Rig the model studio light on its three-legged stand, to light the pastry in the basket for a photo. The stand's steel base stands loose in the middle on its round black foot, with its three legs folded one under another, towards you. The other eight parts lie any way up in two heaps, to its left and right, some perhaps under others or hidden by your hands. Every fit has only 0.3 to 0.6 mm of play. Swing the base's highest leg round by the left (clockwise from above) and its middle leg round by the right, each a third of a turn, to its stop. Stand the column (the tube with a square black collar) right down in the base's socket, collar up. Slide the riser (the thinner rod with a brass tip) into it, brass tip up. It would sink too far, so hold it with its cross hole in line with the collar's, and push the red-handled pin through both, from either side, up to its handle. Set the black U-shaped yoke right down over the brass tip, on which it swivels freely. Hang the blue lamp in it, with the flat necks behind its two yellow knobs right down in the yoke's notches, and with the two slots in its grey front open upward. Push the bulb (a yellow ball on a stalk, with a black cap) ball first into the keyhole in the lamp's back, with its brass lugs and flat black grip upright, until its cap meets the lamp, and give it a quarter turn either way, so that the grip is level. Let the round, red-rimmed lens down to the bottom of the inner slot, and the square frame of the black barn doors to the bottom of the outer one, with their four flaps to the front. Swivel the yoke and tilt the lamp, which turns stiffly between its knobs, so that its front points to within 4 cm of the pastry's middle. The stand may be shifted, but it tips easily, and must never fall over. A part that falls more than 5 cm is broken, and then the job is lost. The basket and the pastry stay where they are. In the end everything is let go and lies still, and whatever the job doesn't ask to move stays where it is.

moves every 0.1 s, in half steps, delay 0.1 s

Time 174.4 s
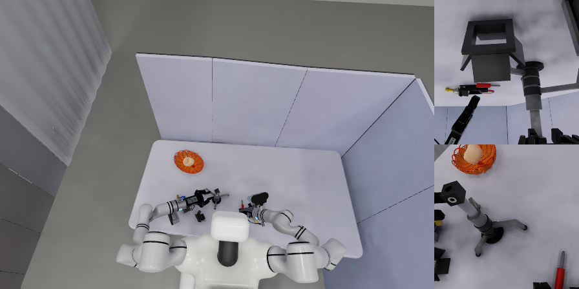C560 R539842346456583534587530538009e613765282 L500823360587530539461494592025e428775280

R523482484492504469500 L468512497519510537500
R523480484492504469500 L468512497517512535500
R523478484492504471500 L468510499517514535500
R521478484490504471500 L470510498517516535500
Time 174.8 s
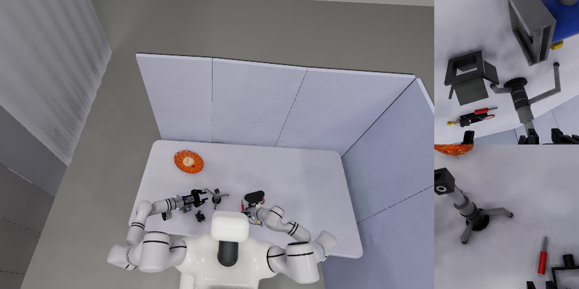C560 R544838342477593529594513532018e607768290 L494825360580546537472474592025e421771278

R521480484490506471500 L470508498517518535500
R509486493495502482500e462508533 L470508498515518535500
R498492500e483506507 L470506500515518535500
L470506500515520535500
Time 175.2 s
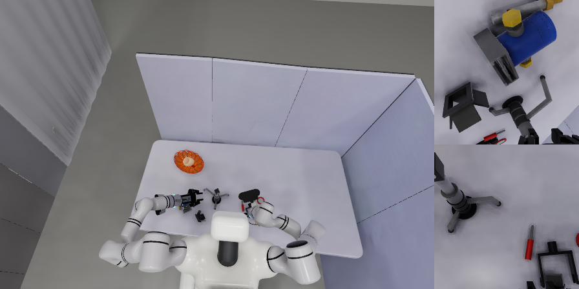C560 R548835339492597524596500529018e600769299 L489826359572561534491459591025e415766281

L468508501513522533500
L470506498513524533500
L472506498511524533500
L472506498511526533500e491484533
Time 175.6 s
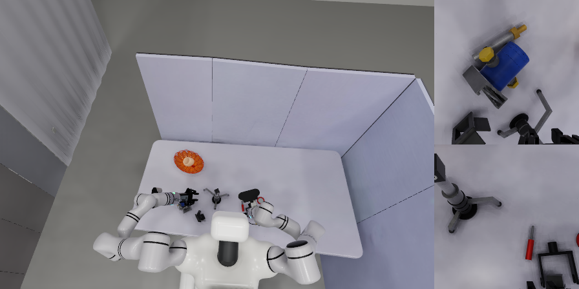C560 R547835339493597524596500529018e599769299 L483828359561574530515452587025e410761286

L470506498510526531500e495486533
L470504500508526529500
L470506500507528532500
L472504500507528532500
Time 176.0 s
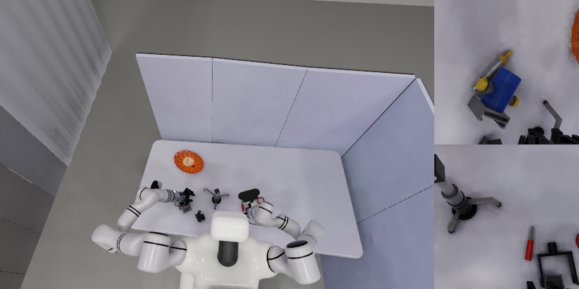C560 R547835340493597524596500529018e599769299 L476829358548584525541453579025e409757293

L472504500504528530500
L470504500502530530500
L470504500502530530500
L470504500502530528500
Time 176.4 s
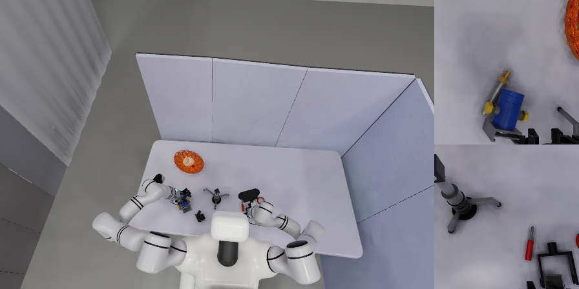C560 R547835340493597524596500529018e599769299 L471830358534592518564463567025e408752302

L470504500500530528500
L470504502500530528500
L472502502498532526500e519490541
L482500501499518516500e514498523
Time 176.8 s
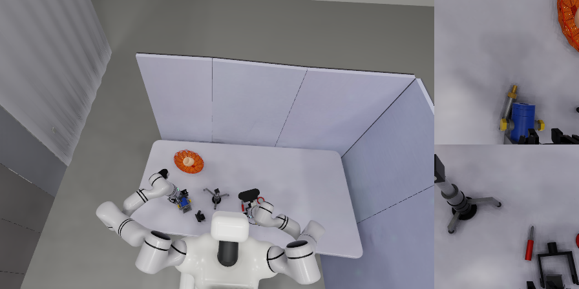C560 R547835340493597524596500529018e599769299 L464832357519597512583477550025e410748311

L488502501497516512500
L484504499495520514500
L486502501497518514500
L494500498499510508500
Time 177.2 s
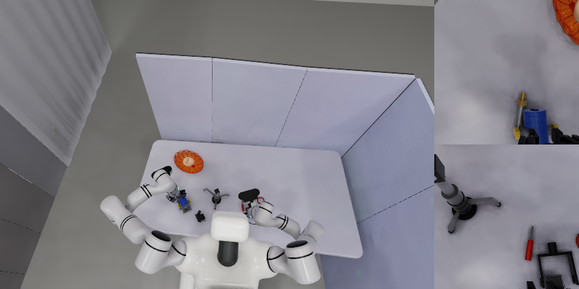C560 R547835340493597524596500529018e599769299 L461832358510599509591488539025e413747315

L494502498499510508500
L490502499497512508500
L490502501497512508500
L490502499497512510500
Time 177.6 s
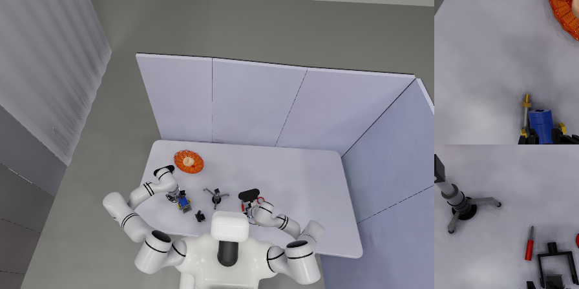C560 R547835340493597524596500529018e599769299 L459832357505600507594494532025e415746318

L492502499497512510500
L496500500498508506500
hold
hold
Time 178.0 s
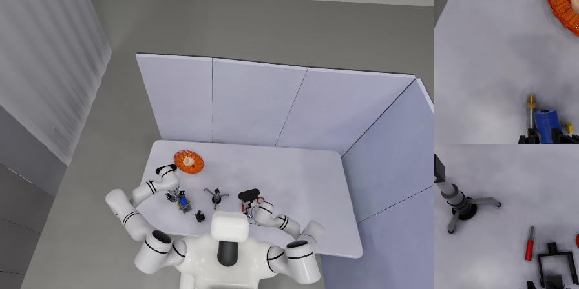C560 R547835340493597524596500529018e599769299 L457832357500600505596499527025e417745321

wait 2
R494518523 L492514525
R488534545 L486528551
R484532547 L488528553
R483528537 L498536530
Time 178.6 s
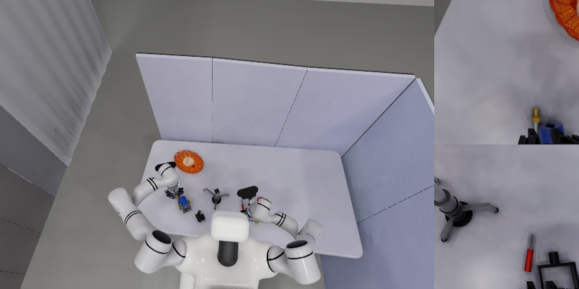C560 R547840345493597524596499529018e597769301 L454836364499600505597500526025e419746322

R484528529 L501544514
R488526525 L501544508
R490520521 L500536506
R493510513 L502520502
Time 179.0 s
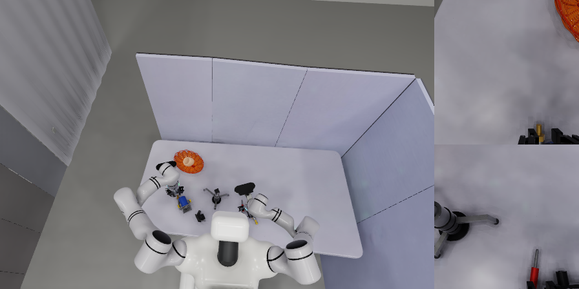C560 R545845351493597524596500529018e595769303 L454844367499600505597499526025e422749323

R494512506 L502516500
R496516504e506494506 L500518500
R496516502502500500500e507492508 L500520500
R498512504 L500516500
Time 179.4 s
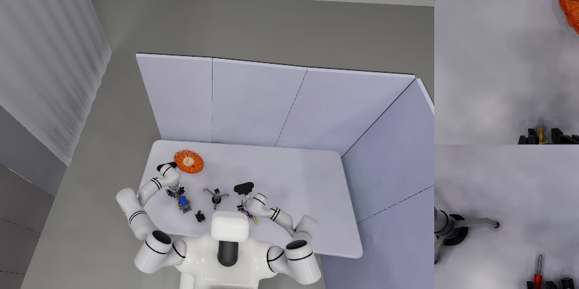C560 R544848353493597524596500529018e594769304 L454847368499600505597499526025e424751323

R500510504 L500512500
R500510504 L500512500
R498510502 L498512498
R498510502 L500512498
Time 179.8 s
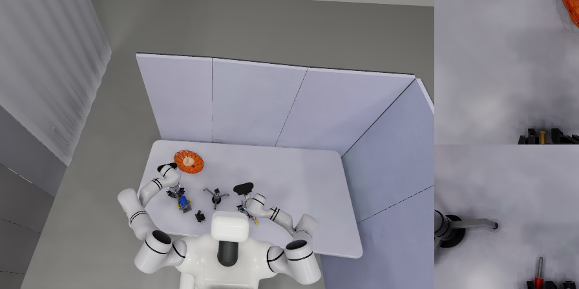C560 R544850354493597525596499528018e594769305 L454850368500600505597499526025e425752323

R498506500500500502482 L500508500498500500475
R498502498500500502482 L500504500498500500475
R500502498500500500490e507490509 L502500500500500500486e502508496
R502502498500500500490e507488511 L502500498500500500493e500508494
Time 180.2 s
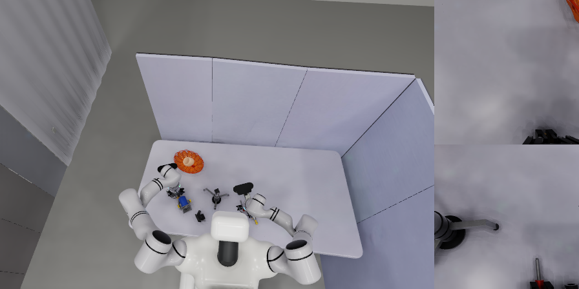C560 R543851354492596525596500528010e594769305 L454851368499600504597500526007e425752323

R502500498500498500491 L500502498500500498493
L500500500500500498493
hold
hold
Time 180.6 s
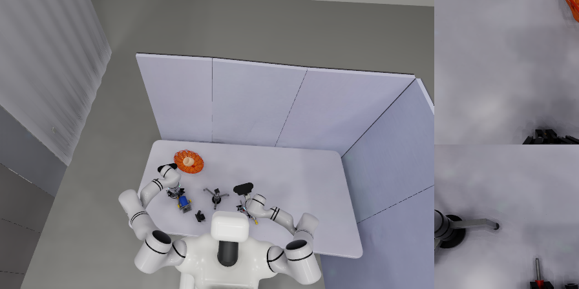C560 R543851354492596526596500529010e595768306 L454851368500600504597499525007e425753323

hold
hold
hold
hold
